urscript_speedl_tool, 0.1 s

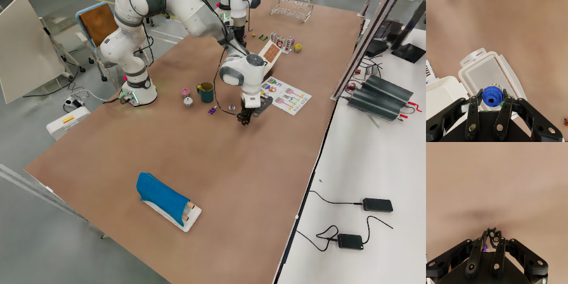R 145 819 727, -1 100 0, -68 -1 -74, 34. L 140 773 1266, 5 100 -7, -51 9 86, 53. Camera 858, -2 81 59, 100 3 0

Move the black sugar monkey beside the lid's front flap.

speedl(in_tool([0.000, 0.000, 0.000, 0.00, 0.00, 0.00]), a=5) # right
rq_move(157) # right
speedl(in_tool([-0.003, 0.005, 0.048, 0.00, 0.00, 0.00]), a=5) # left
rq_move(104) # left
